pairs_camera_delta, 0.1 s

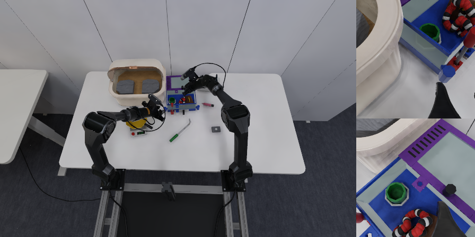R 52 -192 1139, -47 -4 88, 68 -66 33, 35. L -102 -52 1124, 49 -15 86, 74 60 -32, 35. Camera 1079, -2 -45 -89

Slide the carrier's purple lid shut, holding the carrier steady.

R: position x=+0 y=-1 z=+0 rotation rx=+0.4 ry=+0.2 rz=+0.1 grip=+1 | L: position x=+0 y=+0 z=+0 grip=+1
